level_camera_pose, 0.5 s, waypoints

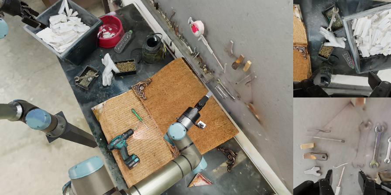R 325 854 336, 68 -12 72, 12 99 6, 52. L -507 659 646, 41 88 25, -55 2 83, 88. Camera 1210, 0 93 35, 100 0 0
R581713334568488572512599506052 L373665412541588525445502583088

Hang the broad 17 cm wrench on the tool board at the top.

R575709330562485577514599508052 L369662415
